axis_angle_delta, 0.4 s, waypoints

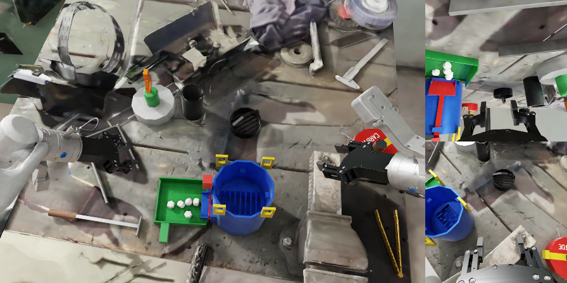R 507 -89 230, 41 55 -73, 79 -61 -1, 48. L 498 331 122, 36 -54 -76, 85 53 2, 36. Camera 169 87 879, 46 7 -89, 16 -99 0

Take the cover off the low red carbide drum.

right position: 2.4 -4.2 -2.4; rotation: -0.06 0.13 -0.99 12.8; gripper: 4.8
left position: 0.1 -0.1 0.0; rotation: -0.36 0.53 0.77 36.7; gripper: 3.6
